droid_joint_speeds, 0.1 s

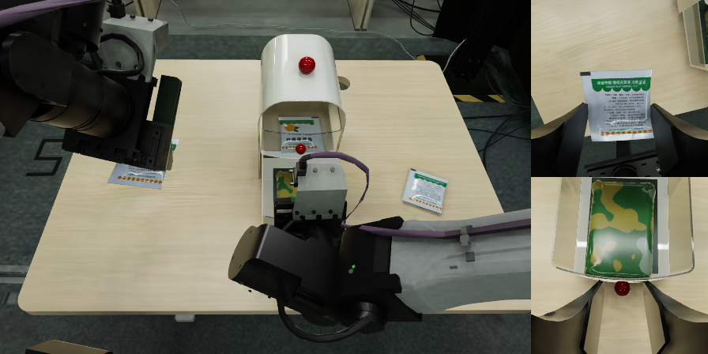R joints 75 110 67 -20 56 59, 222 44 66, 86 2 -50, 3 -100 1, 40. L joints -10 65 65 -55 3 4, 258 256 205, 55 -15 -82, -26 -96 0, 65. Camera -42 107 567, 59 -1 -81, -1 -100 1

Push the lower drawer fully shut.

[-0.23, 0.12, -0.05, 0.60, -0.02, -0.46, 0.55, 0.00, 0.00, 0.00, 0.00, 0.00, 0.00, 0.32]
